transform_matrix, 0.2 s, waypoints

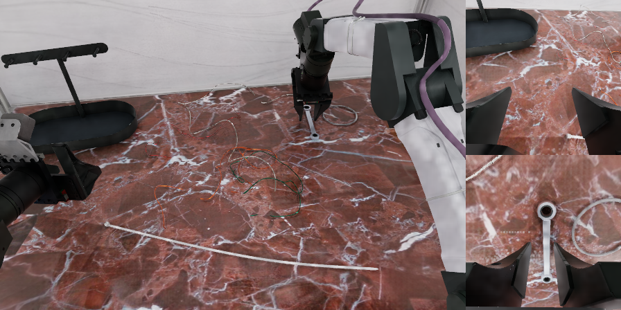R 563 -243 21, 43 -6 -90, -10 -99 2, 33. L 351 266 94, 93 -32 -15, -30 -94 16, 89. Camera -136 -1 522, 75 -5 -66, -10 -99 -4
right matrix: 0.899 -0.100 0.426 0.563 -0.084 -0.995 -0.056 -0.243 0.430 0.015 -0.903 0.021; gripper: 0.033
left matrix: 0.194 -0.301 0.934 0.351 0.099 -0.941 -0.324 0.266 0.976 0.156 -0.153 0.094; gripper: 0.089

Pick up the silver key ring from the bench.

right matrix: 0.896 -0.101 0.432 0.561 -0.083 -0.995 -0.059 -0.263 0.435 0.017 -0.900 0.061; gripper: 0.034
left matrix: 0.194 -0.301 0.934 0.352 0.099 -0.941 -0.324 0.266 0.976 0.155 -0.152 0.094
